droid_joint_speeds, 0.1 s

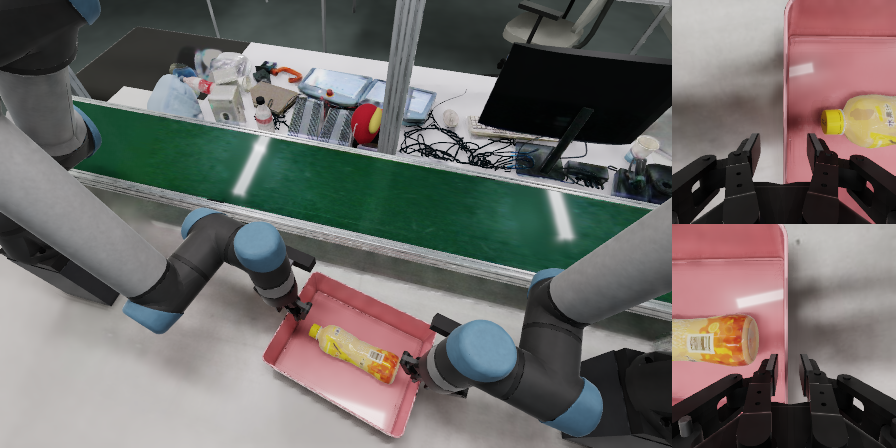R joints -102 -57 143 -180 -90 90, -55 -238 109, 1 6 -100, -21 -98 -6, 21. L joints -283 -50 118 -161 -90 -91, 12 78 105, -1 -5 -100, -20 -98 6, 42. Camera -215 -97 844, 55 15 -82, 26 -97 0

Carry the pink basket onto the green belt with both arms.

[0.00, 0.16, -0.03, -0.13, 0.00, -0.01, 0.76, 0.00, 0.12, -0.03, -0.09, 0.00, 0.00, 0.51]
